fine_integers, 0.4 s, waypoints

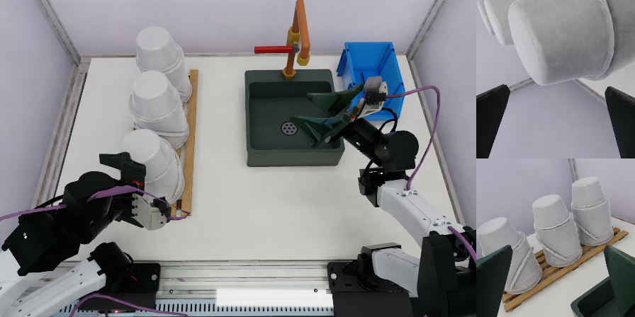R 292 -133 323, 54 77 33, 84 -48 -26, 86. L 178 252 245, 79 -32 -52, -49 18 -85, 87. Camera -171 1 943, 48 1 -88, 0 -100 -1
29175,-13330,32260,-13341,-4768,-16248,8638,17769,25236,24481,-13318,19405,-10950,8675

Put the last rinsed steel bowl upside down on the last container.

29173,-13316,32238,-13345,-4772,-16238,8720,16990,25681,31041,-13385,19419,-10777,8720
